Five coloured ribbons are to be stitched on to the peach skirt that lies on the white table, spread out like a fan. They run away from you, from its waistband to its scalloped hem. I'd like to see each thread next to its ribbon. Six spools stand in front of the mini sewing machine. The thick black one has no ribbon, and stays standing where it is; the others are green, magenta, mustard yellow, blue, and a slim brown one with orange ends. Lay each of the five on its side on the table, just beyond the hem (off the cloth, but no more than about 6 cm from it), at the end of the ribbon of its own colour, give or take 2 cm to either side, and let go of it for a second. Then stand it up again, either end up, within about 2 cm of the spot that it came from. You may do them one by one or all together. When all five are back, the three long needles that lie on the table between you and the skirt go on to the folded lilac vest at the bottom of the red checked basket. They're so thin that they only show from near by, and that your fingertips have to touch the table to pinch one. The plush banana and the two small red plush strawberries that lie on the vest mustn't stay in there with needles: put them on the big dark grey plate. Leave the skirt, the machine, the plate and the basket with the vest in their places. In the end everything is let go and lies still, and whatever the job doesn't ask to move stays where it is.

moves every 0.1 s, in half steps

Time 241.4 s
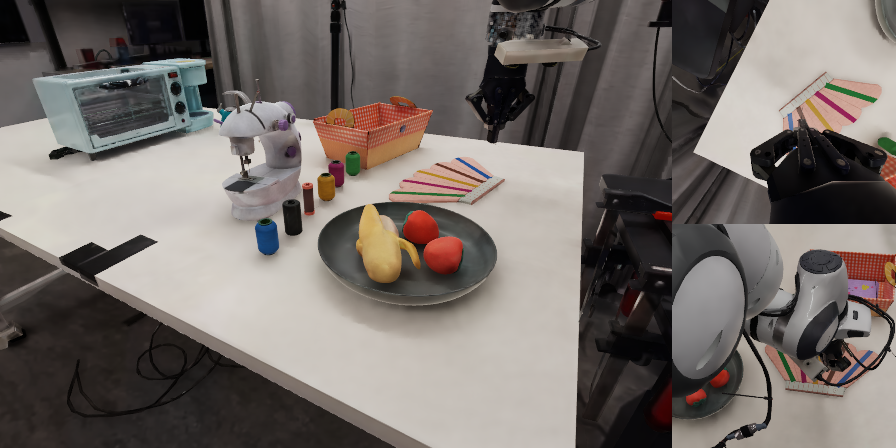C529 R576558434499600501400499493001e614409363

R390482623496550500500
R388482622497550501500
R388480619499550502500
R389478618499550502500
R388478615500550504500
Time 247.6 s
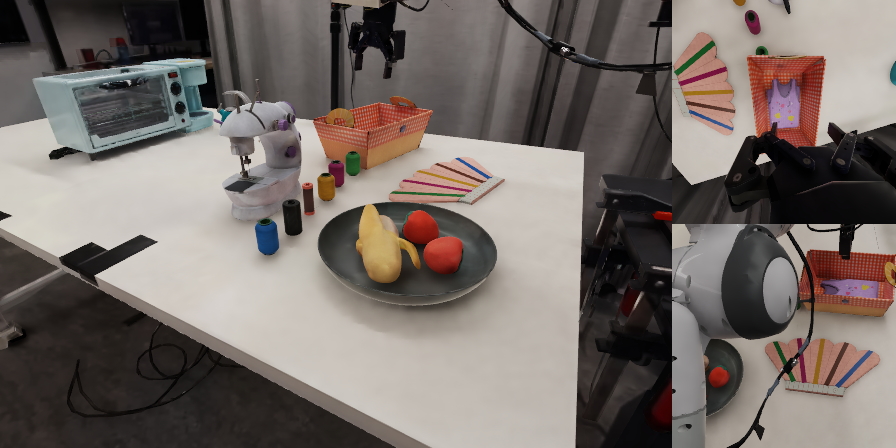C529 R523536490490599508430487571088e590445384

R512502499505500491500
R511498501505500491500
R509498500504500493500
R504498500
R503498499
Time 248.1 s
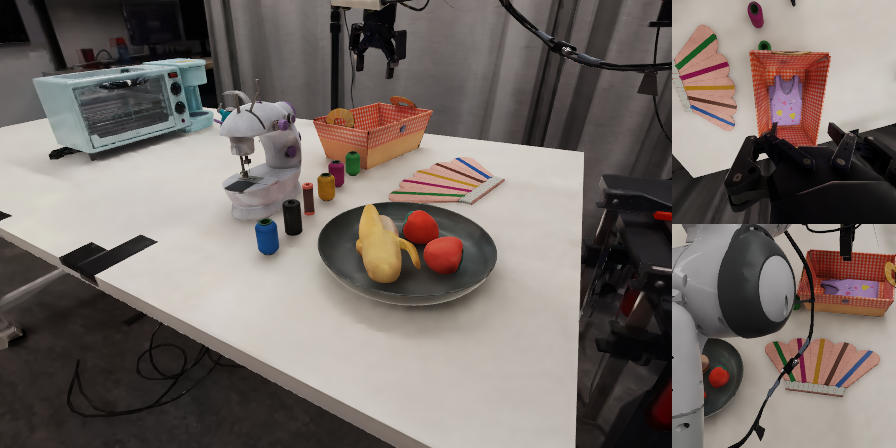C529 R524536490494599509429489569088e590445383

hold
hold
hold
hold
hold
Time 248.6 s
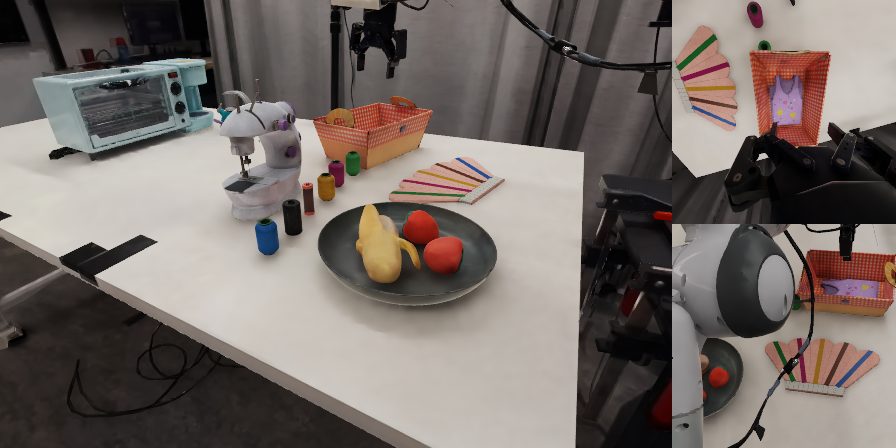C529 R524536490494599510430489570088e590445383

hold
hold
hold
hold
hold
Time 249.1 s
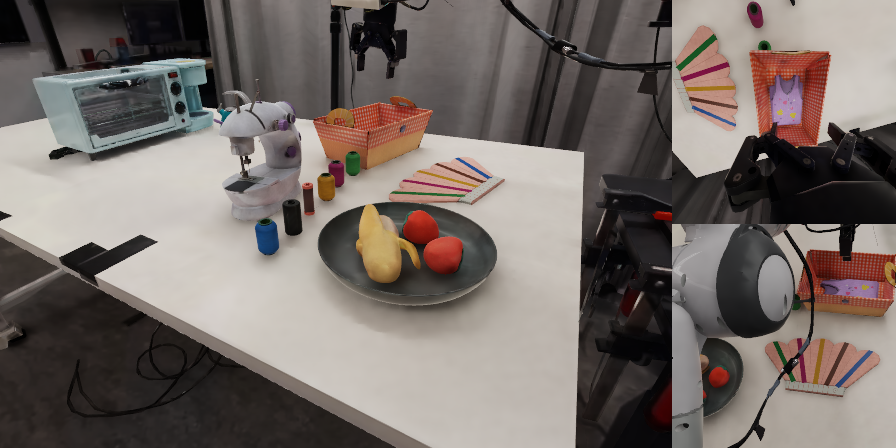C529 R524536490494599510430489570088e590445383

hold
hold
hold
hold
hold
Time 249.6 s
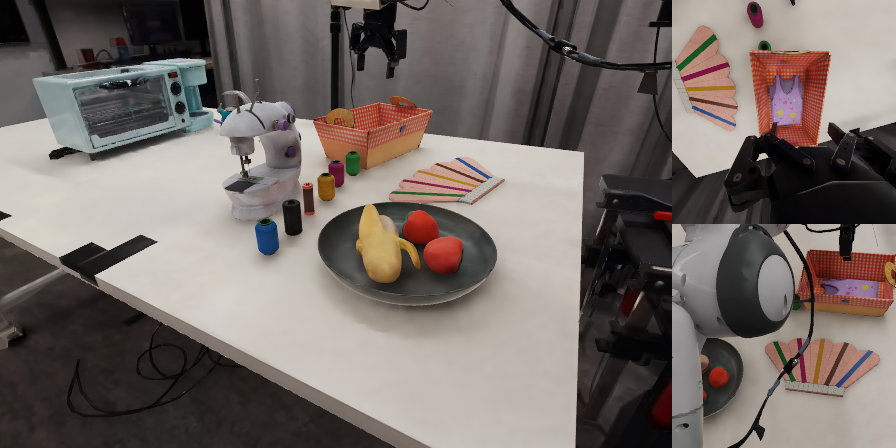C529 R524536490494599510430489570088e590445383

done
